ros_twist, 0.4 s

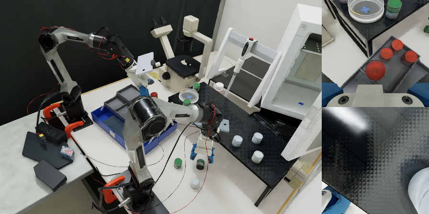R 285 -324 49, 17 7 -98, 61 -79 5, 58. L 281 12 166, 47 -45 -76, -66 -75 4, 30. Camera -255 -626 849, 50 54 -67, 77 -63 7

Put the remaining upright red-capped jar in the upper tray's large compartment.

right_twist: {linear: {x: 0.000, y: 0.000, z: 0.000}, angular: {x: 0.00, y: 0.00, z: 0.00}}
right_gripper: {position: 0.059}
left_twist: {linear: {x: -0.049, y: -0.098, z: -0.032}, angular: {x: 0.11, y: 0.06, z: -0.23}}
left_gripper: {position: 0.000}
